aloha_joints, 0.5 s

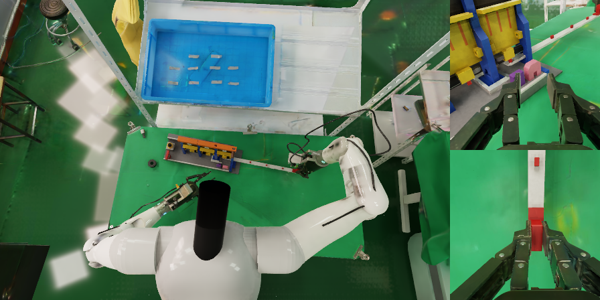R joints 106 -27 -86 66 -82 -75 12, 337 -412 63, 2 15 -99, 98 -20 -1, 12. L joints -28 49 60 -57 -13 59 86, 309 15 76, 58 -80 -15, -81 -57 -10, 31. Camera 40 -42 1347, 30 -1 -95, -1 -100 1
[-0.489, 0.859, 1.051, -0.995, -0.218, 1.023, 1.500, 0.32, 1.848, -0.476, -1.508, 1.145, -1.439, -1.315, 0.210, 0.13]

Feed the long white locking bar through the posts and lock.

[-0.489, 0.859, 1.051, -0.995, -0.218, 1.023, 1.500, 0.33, 1.851, -0.491, -1.510, 1.194, -1.454, -1.307, 0.270, 0.00]
